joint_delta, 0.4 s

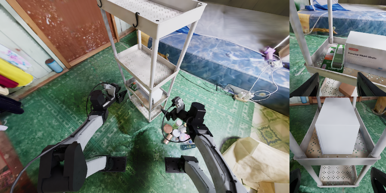R joints -4 63 33 -1 -40 -22, 325 -145 380, 70 60 -39, 65 -76 1, 98. L joints 4 85 44 27 36 6, 430 161 411, 83 -53 -20, -53 -85 5, 53. Camera 56 -4 927, 53 2 -85, 1 -100 -1

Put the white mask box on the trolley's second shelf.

R490496501482492486501 L500500500500500500501
